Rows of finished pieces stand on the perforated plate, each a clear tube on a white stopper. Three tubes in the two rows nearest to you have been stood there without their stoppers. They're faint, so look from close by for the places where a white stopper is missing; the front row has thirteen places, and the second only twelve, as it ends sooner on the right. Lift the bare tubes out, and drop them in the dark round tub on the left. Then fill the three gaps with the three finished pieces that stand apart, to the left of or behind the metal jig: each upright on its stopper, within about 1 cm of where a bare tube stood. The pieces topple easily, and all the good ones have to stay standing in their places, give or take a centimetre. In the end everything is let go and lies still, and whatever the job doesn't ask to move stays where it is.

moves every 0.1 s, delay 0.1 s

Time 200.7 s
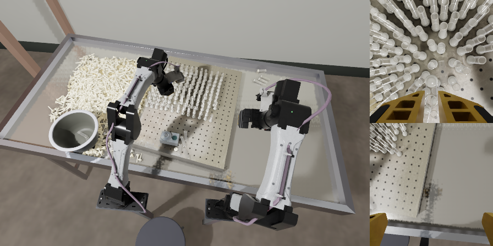C560 R572654342502590543600500494094 L488695407533591524544508411011

L500511499497500501500
L500510499
L500507500
L500507500498500501500
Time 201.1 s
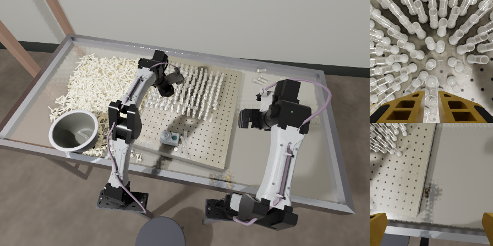C560 R572654342502590543600500494094 L488698407532592522544506410011

L500508500
L500509500
L500506501
L500504501499500500500
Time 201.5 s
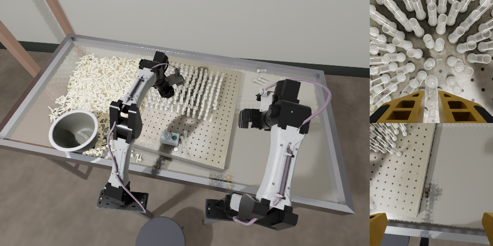C560 R572654342502590543600500494094 L488700407532593520544505410011

L500507500
L500508500
L500508500499500501500
L500509500
